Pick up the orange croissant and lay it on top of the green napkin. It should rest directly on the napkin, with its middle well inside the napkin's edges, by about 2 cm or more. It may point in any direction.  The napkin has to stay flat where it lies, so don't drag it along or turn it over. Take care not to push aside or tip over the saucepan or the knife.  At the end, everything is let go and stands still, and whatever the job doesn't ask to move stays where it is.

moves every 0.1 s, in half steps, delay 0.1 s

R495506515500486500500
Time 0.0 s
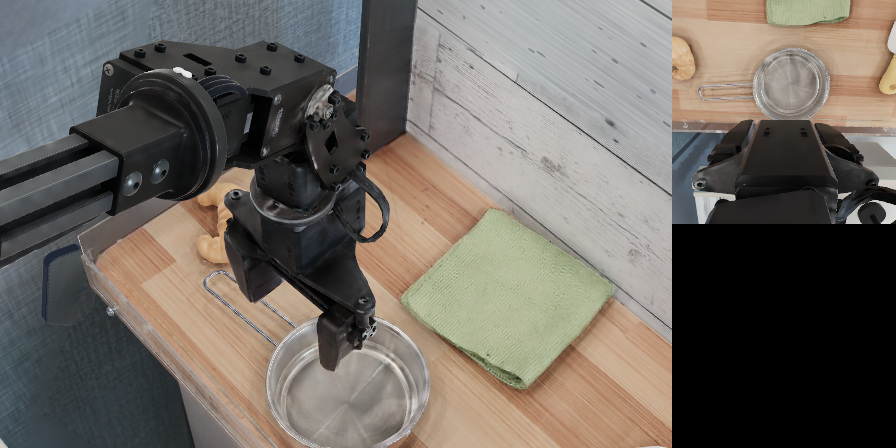C553 R492622324502600494429505570052

R488510532501472502500
R484516550501466502500
R475520566503462501500
R470526572501462502500
R467526573501462502500
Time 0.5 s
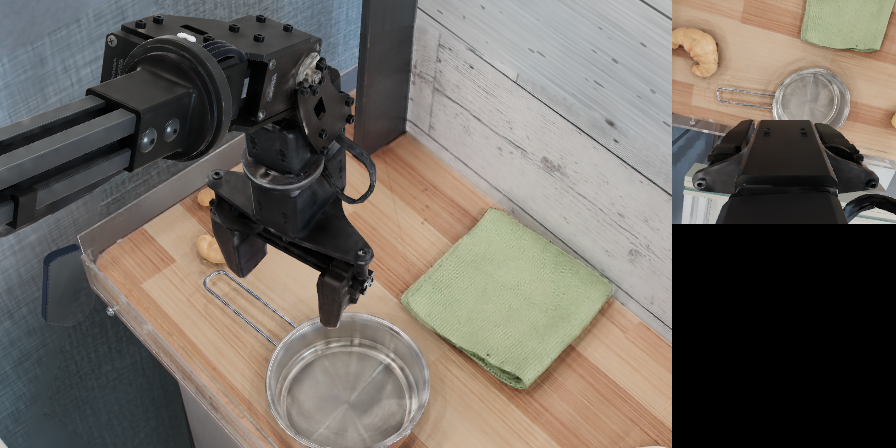C553 R490624333503600495415505552052

R476518551501476502500
R476520551501476502500
R473524562501468502500
R477520549501476502500
R476522545501476502500
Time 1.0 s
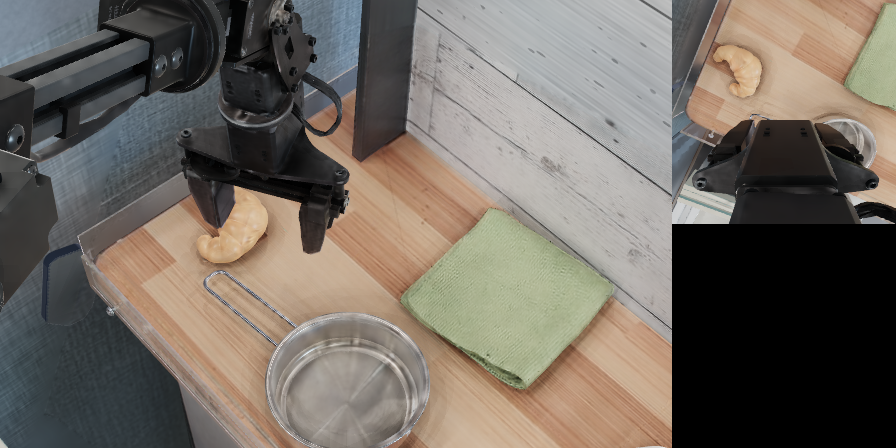C553 R486629346503600496405504530052

R476524551503468501500
R479520537501480502500
R481526530499486503500
R483528531501486502500
R483530531501488502500
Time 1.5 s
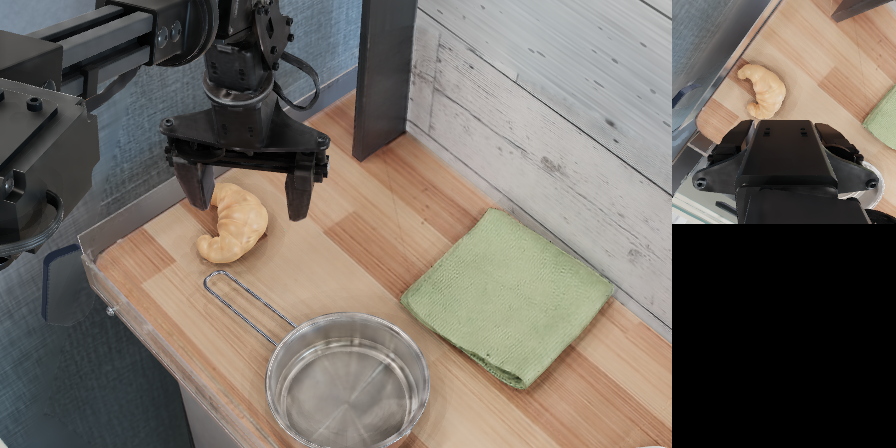C553 R483634354503600497401504512052

R483528525501488502500
R486522522501490502500
R487518517501494502500
R489516517501494502500
R489512517503494501500
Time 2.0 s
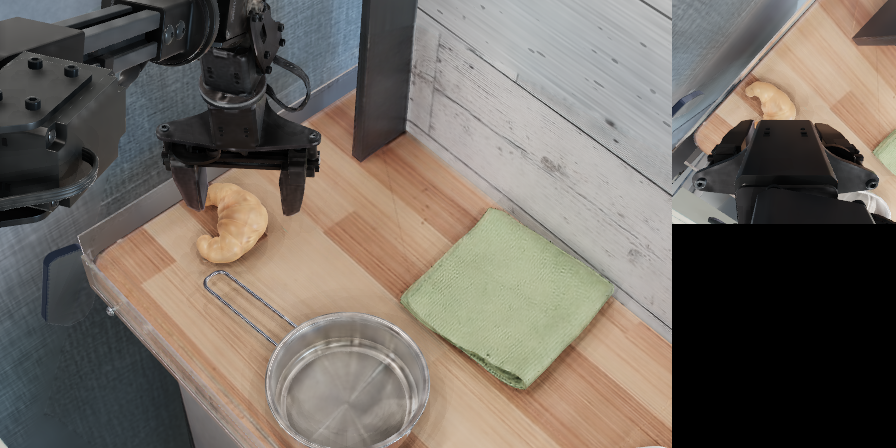C553 R482639358503600497400503505052

R490510514
R489512510501482502500
R490514508503468501500
R492512507503482501500
R493506505
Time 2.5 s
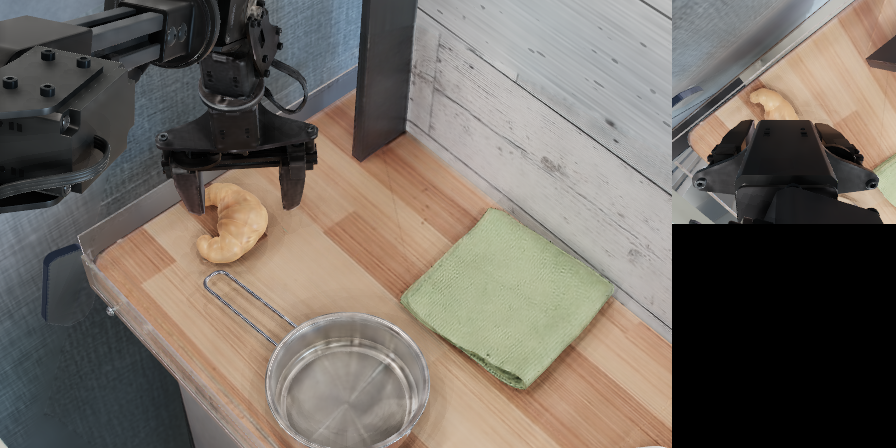C553 R482641360503600499401503490052

R492502503
R492504503
R492502503
R493502505
R494502502
R496502501
hold
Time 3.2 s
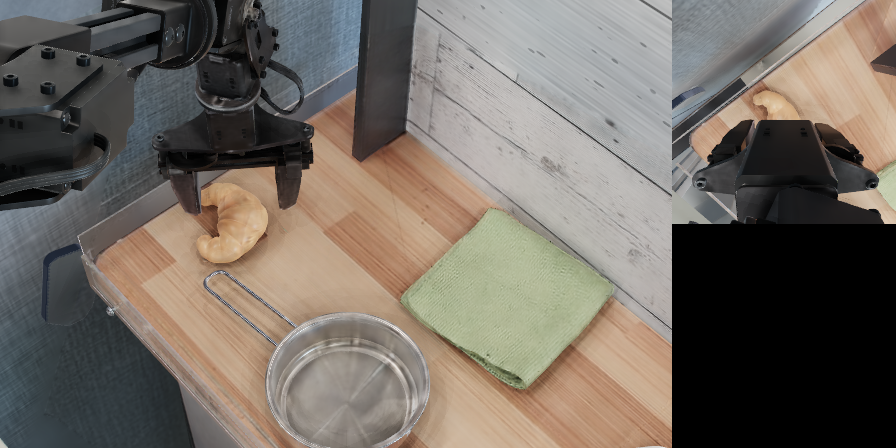C553 R481642361503600499401502489052

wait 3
R497508503498500501500
R495516504
R497520503
R499518503
R500516500
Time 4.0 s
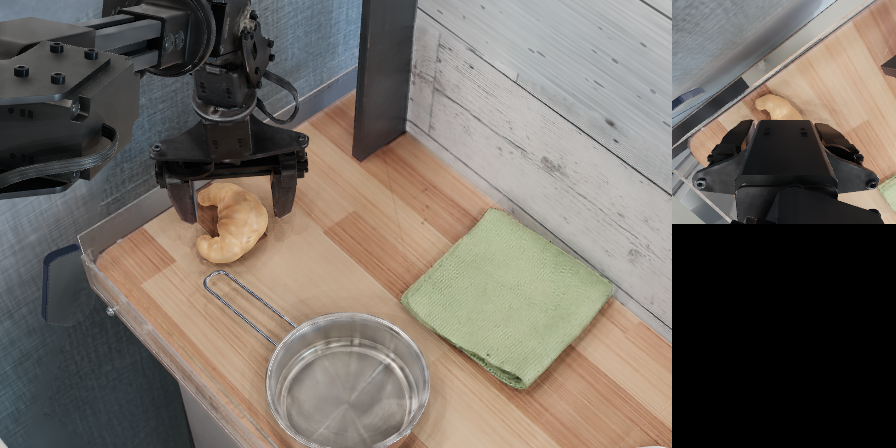C553 R480645361502600498401502489052

R500514500
R500508500
R500508500
R501510502
R500510500499498498494
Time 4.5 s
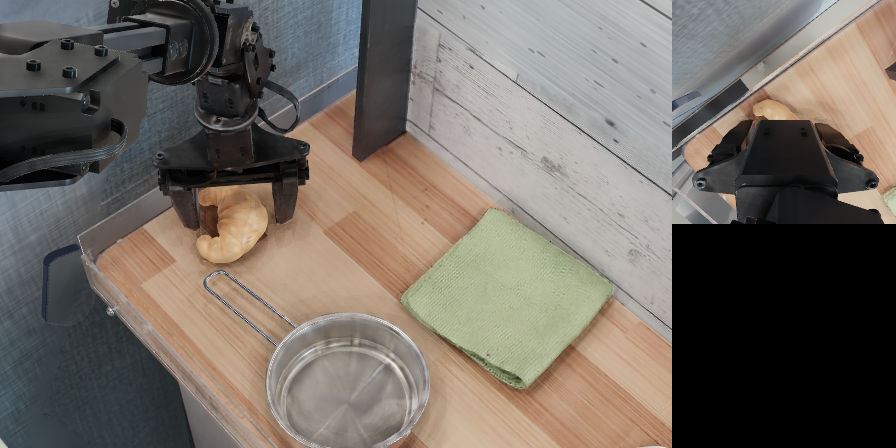C553 R480647362502600499401502489052

R499504498500498500494
R500500500500498500487
R500498500500500500487
R502498499500500500487
R502500499500500500487
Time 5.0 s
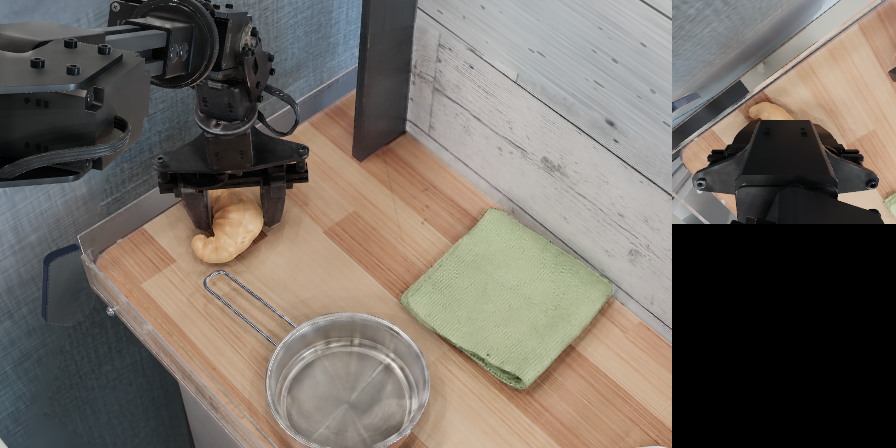C553 R480648362502600499401502488035

R500500500500500500487
R500500500500500500487
R500500500500500500487
R500500500500500500494
R500500500500500500494
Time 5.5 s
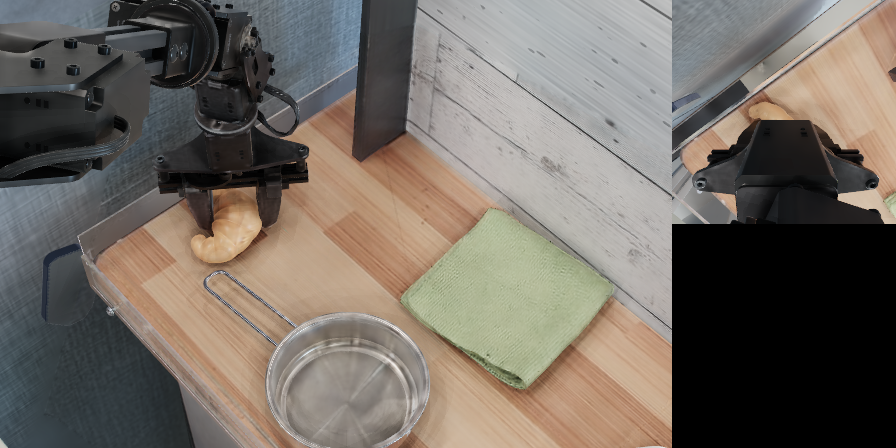C553 R480648362502600499401502488031

R500500500500500500494
R500500500500500500504
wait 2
R500480500500504500500
R500462500499508498500
R521452493499508498500
R540446488502508499500
R562458484504510499500
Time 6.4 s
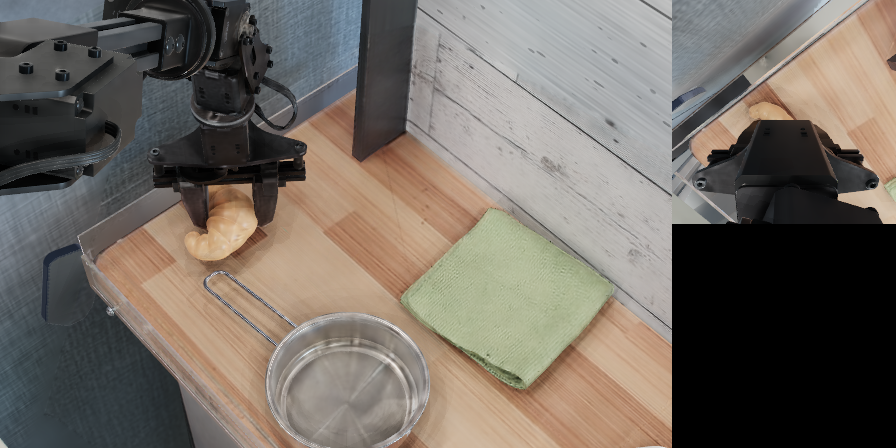C553 R479646360501600496400501491031

R580474480504512499500
R573486478500512500500
R573490478500512500500
R576492475501510497500
R568496476500510500500
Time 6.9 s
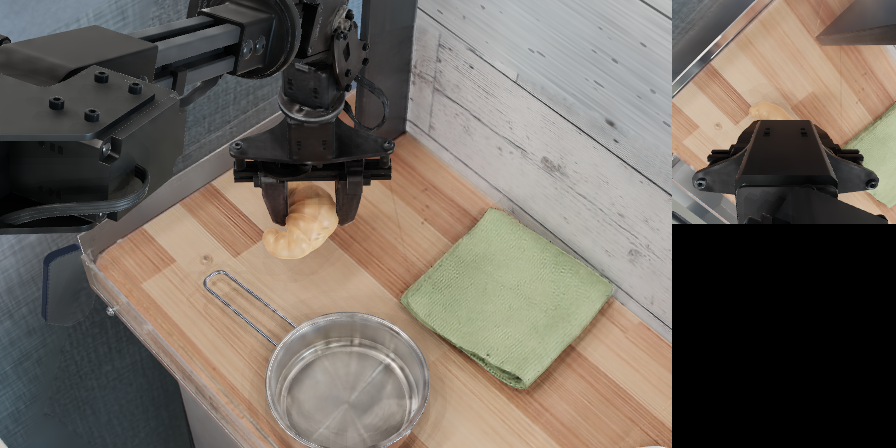C553 R495640356502600498400502496031

R572496475500512500500
R576496475500512500500
R568498476500510500500
R571504473498512501500
R571502473498512501500
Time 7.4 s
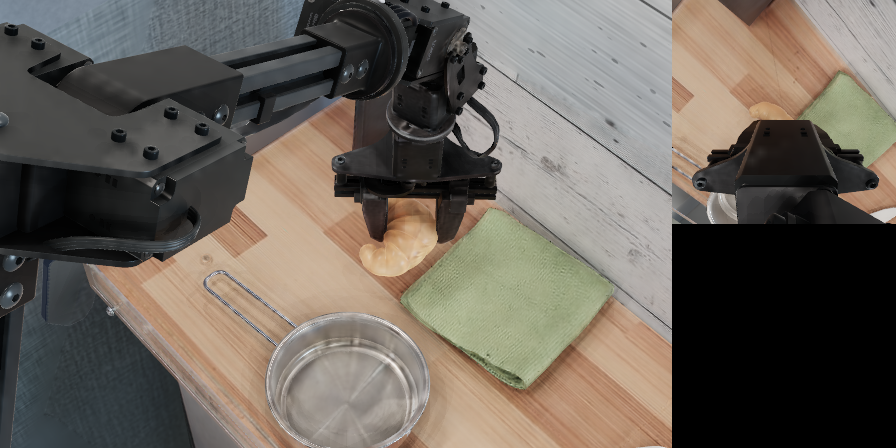C553 R511638352503600499400503502031

R554502479500510500500
R544510480500508500500
R539516484498506501500
R538518487500506500500
R531514487500506500500
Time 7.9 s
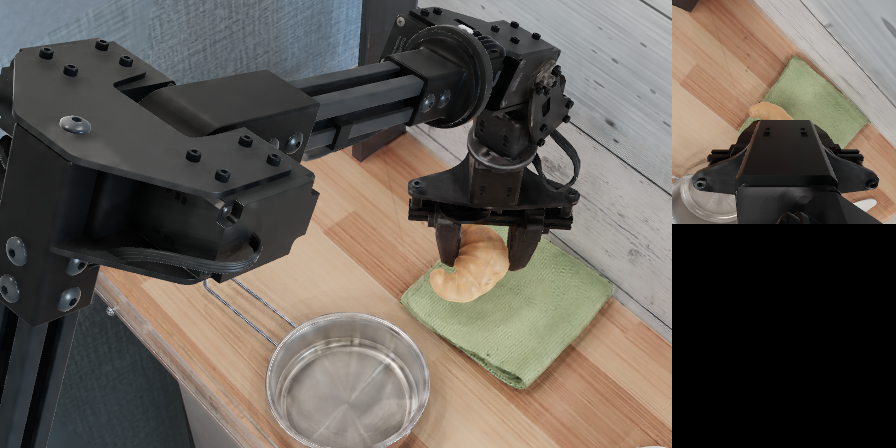C553 R521640348503600498400503507031

R527512486500506500500
R523508492
R517504494
R512506498502504499500
R506512500500506500500
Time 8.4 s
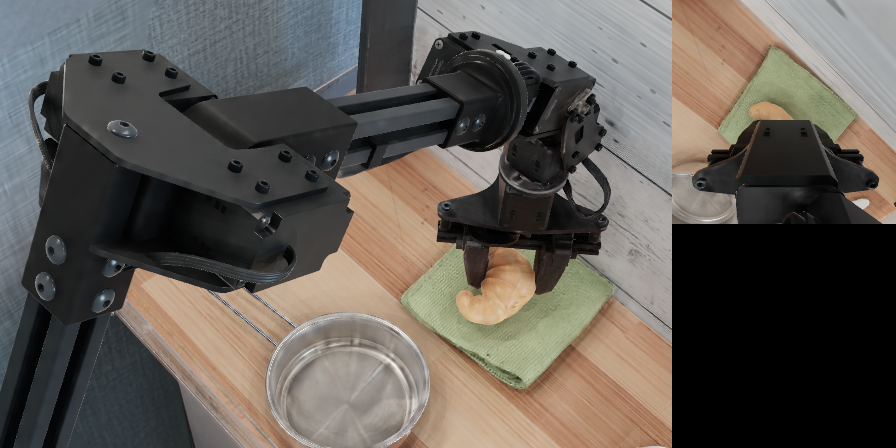C553 R525643346502600497400503509031

R506514498500506500500
R506516500502506499500
R506508498502506499500
R505504496
R505500496
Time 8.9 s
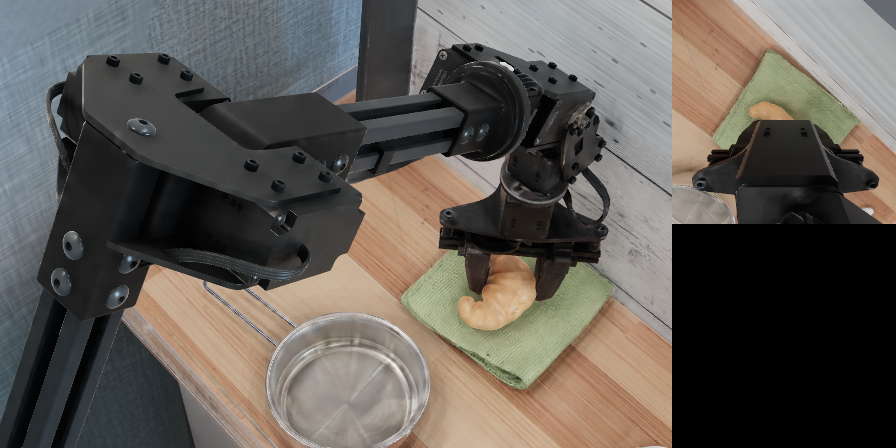C553 R525645346502600498401503511031

R504500499
R504500499
hold
hold
hold
hold
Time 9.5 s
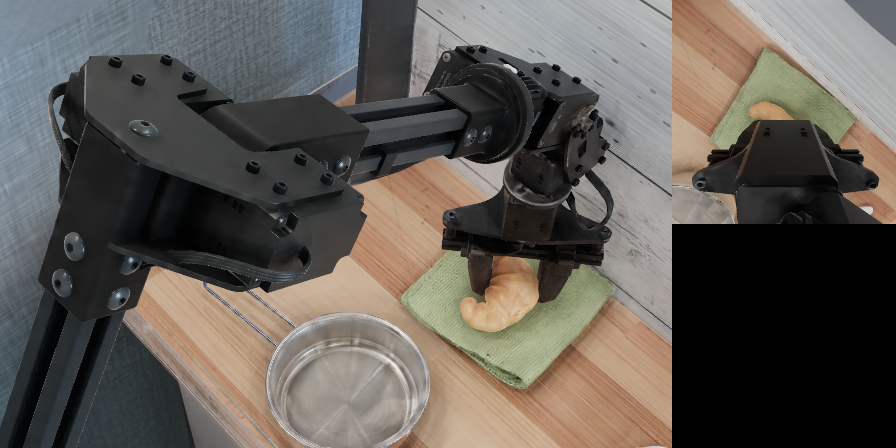C553 R526645346502600498401503512031

hold
R500500500500500500521
R500500500500500500521
R499500498500500500514
hold
hold
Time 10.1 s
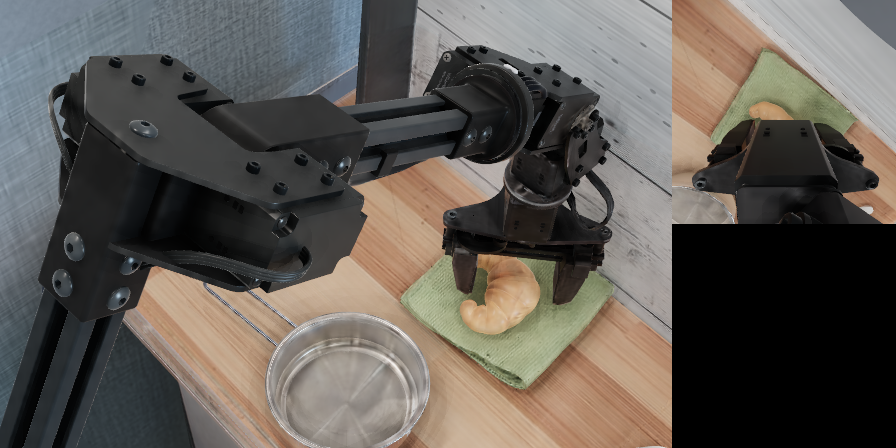C553 R526645346503600498401503512051

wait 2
R500474500
R500448500
R486422484
R476398475
R485422482
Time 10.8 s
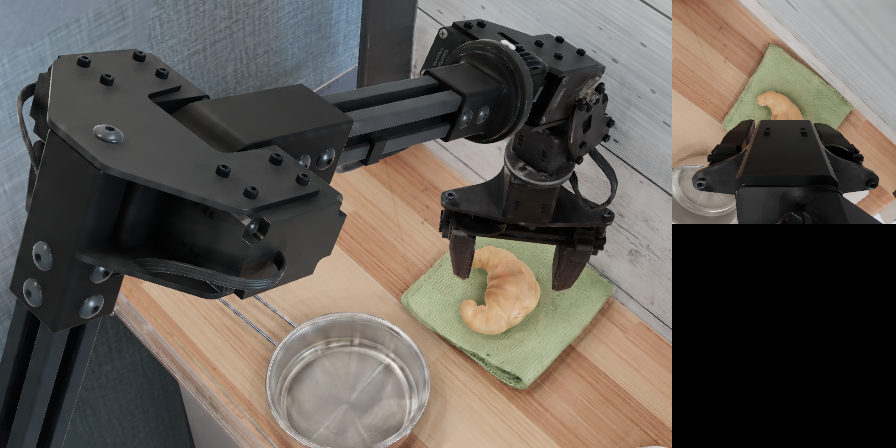C553 R524637344501600497401502512051

R493468492
R498494494
R495500493
R497502492
R498500494
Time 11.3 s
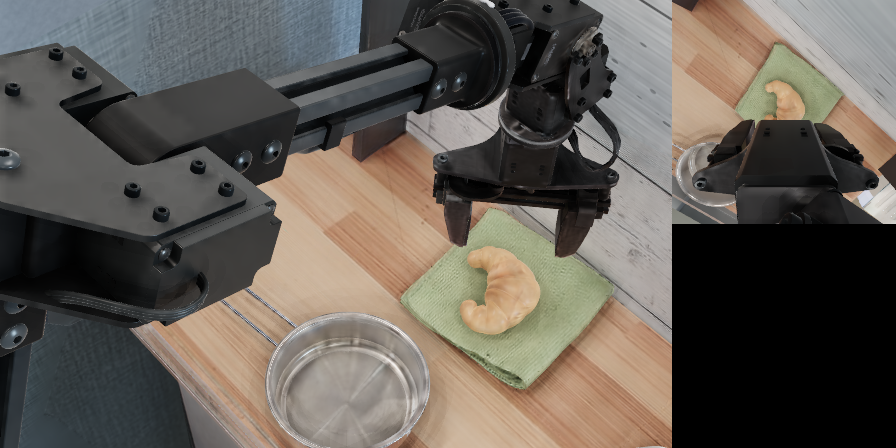C553 R523629343504600500401504512051

hold
hold
hold
hold
hold
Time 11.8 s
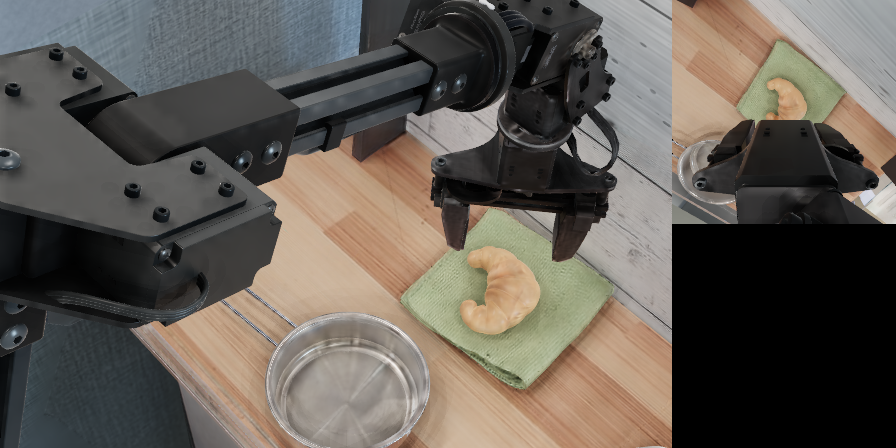C553 R523629343503600499401503512051

hold
hold
hold
hold
hold
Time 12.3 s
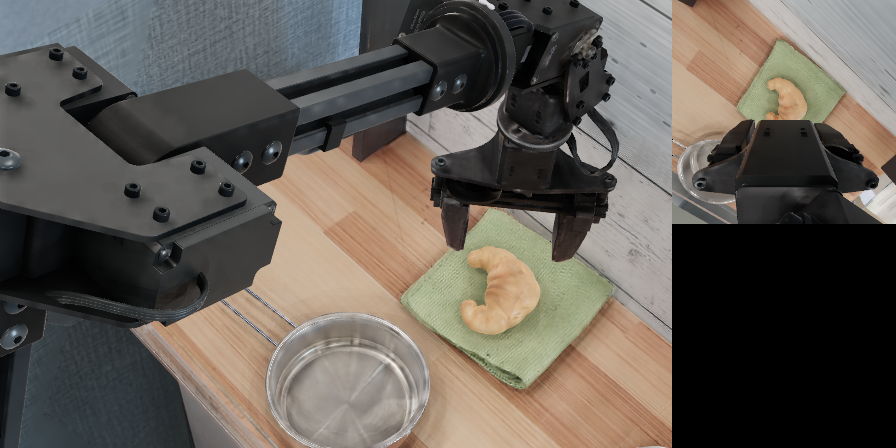C553 R523629343503600499401503512051

hold
hold
hold
hold
hold
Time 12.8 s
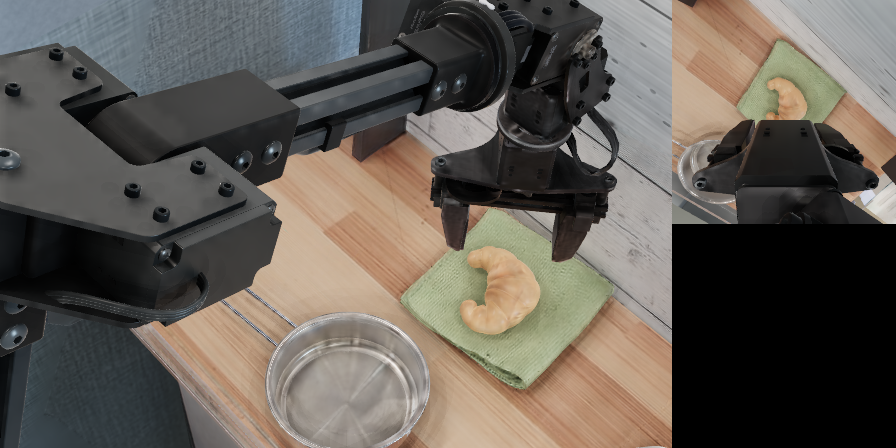C553 R523629343503600499401503512051

done
